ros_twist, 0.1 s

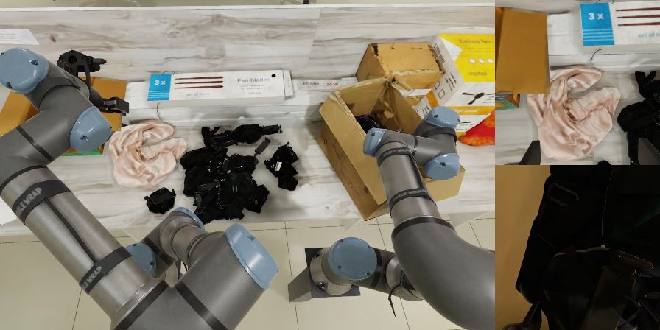R 269 -521 135, -10 2 -99, 60 -79 -8, 88. L 376 366 402, 46 -1 -89, -1 -100 1, 88. Camera -150 11 1007, 50 -3 -87, -4 -100 2

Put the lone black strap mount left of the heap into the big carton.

right_twist: {linear: {x: 0.037, y: -0.005, z: 0.166}, angular: {x: 0.00, y: 0.00, z: 0.00}}
right_gripper: {position: 0.088}
left_twist: {linear: {x: 0.000, y: 0.000, z: 0.000}, angular: {x: 0.00, y: 0.00, z: 0.00}}
left_gripper: {position: 0.088}
